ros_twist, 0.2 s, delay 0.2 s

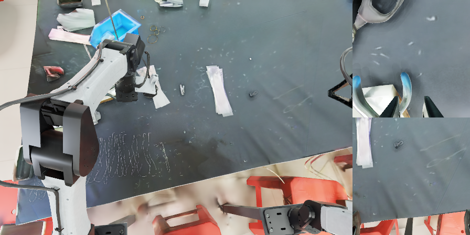R 274 -347 312, 46 3 -89, 0 -100 -3, 98. L 444 203 55, 12 17 -98, -99 -6 -13, 23. Camera 93 88 655, 39 -8 -92, -9 -99 5

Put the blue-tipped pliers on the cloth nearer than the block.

right_twist: {linear: {x: 0.000, y: 0.000, z: 0.000}, angular: {x: 0.00, y: 0.00, z: 0.00}}
right_gripper: {position: 0.098}
left_twist: {linear: {x: -0.003, y: -0.004, z: -0.001}, angular: {x: -0.03, y: 0.00, z: -0.02}}
left_gripper: {position: 0.022}
